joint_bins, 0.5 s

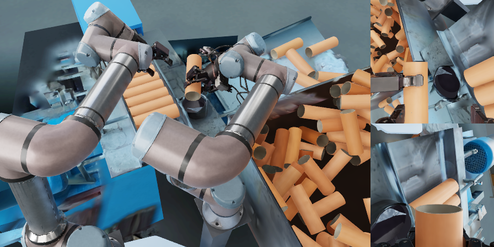R joints 37 -107 119 -80 -55 -34, 394 -273 428, 29 58 -76, 32 69 65, 57. L joints 51 -75 84 -108 -129 -13, 468 -188 495, -31 -57 -76, 35 67 -65, 87. Camera -317 56 1390, 50 -21 -84, -39 -92 0

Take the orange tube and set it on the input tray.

132 122 134 125 135 135 51 127 128 130 125 128 127 254
